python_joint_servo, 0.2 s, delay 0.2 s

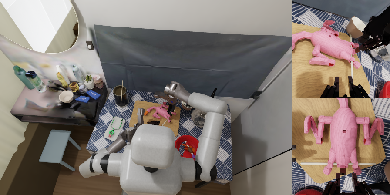R joints 109 15 -132 -74 83 65 33, 466 -136 104, -7 -10 -99, 84 -54 0, 25. L joints -3 30 42 -118 -69 26 24, 392 -34 77, 60 -67 -44, -38 -72 59, 19. Camera -181 10 1243, 56 4 -83, 7 -100 0
right.servo_j([1.896, 0.266, -2.304, -1.284, 1.448, 1.129, 0.571])
right.gripper.move(0.025)
left.servo_j([-0.050, 0.515, 0.729, -2.053, -1.207, 0.455, 0.417])
left.gripper.move(0.019)

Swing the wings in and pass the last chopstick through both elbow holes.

right.servo_j([1.932, 0.692, -2.247, -1.570, 1.417, 0.737, 0.418])
right.gripper.move(0.026)
left.servo_j([-0.118, 0.553, 0.524, -2.161, -1.399, 0.685, 0.769])
left.gripper.move(0.020)
